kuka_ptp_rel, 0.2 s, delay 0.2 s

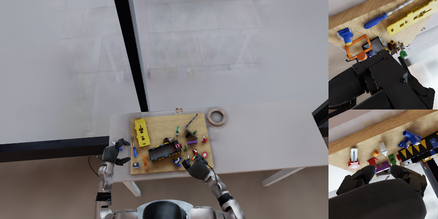R joints 4 -49 23 -8 -91 -3 -40, 275 -148 85, 73 8 -68, 17 94 29, 28, tips -12 59 127, -12 95 124, -47 34 57. L joints -5 39 3 -7 11 2 -12, 315 167 145, 21 -85 -48, 91 -2 42, 54, tips 29 45 121, 32 108 127, 51 33 44. Camera -41 -21 1173, 49 0 -87, -3 -100 -2

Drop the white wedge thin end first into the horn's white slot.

R: PTP_REL {A1 0.14, A2 0.27, A3 1.33, A4 0.11, A5 -5.05, A6 2.20, A7 -0.14}
R: GRIP(25.4)
L: PTP_REL {A1 0.66, A2 -0.01, A3 1.04, A4 -0.07, A5 -1.13, A6 0.27, A7 -0.37}
L: GRIP(60.3)
